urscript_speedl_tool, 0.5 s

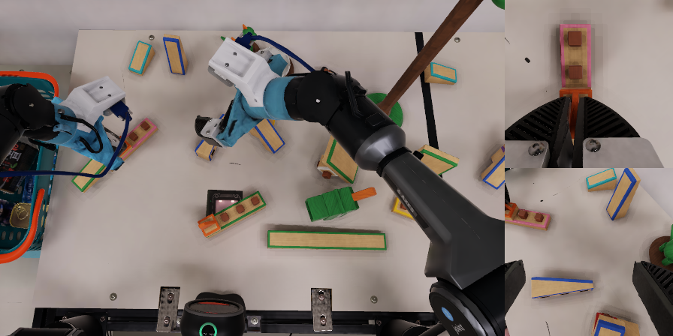R -56 551 285, -61 70 36, 51 0 86, 94. L -265 639 236, 17 97 18, 72 0 -69, 6. Camera 690, 0 96 28, 100 0 0

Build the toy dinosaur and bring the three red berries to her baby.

speedl(in_tool([0.000, 0.000, 0.000, 0.00, 0.00, 0.00]), a=5) # right
rq_move(0) # right
speedl(in_tool([-0.001, 0.001, 0.003, 0.00, 0.00, 0.00]), a=5) # left
rq_move(184) # left
